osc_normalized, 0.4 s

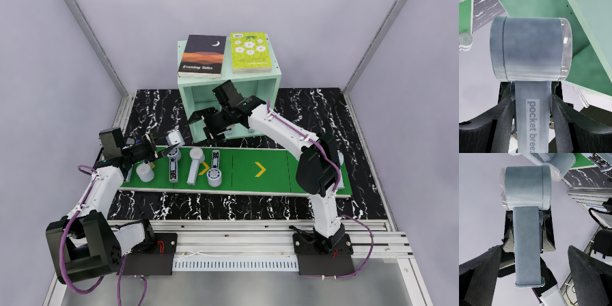R 323 148 235, 3 77 -64, -75 -40 -53, 67. L 310 219 217, 64 -65 -41, 74 38 56, 37. Camera -117 8 853, 51 1 -86, 1 -100 -1

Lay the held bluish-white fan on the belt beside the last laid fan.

[-0.001, 0.006, 0.002, 0.006, -0.003, -0.002, -0.57, -0.002, -0.004, 0.005, -0.009, -0.002, -0.007, 1.00]
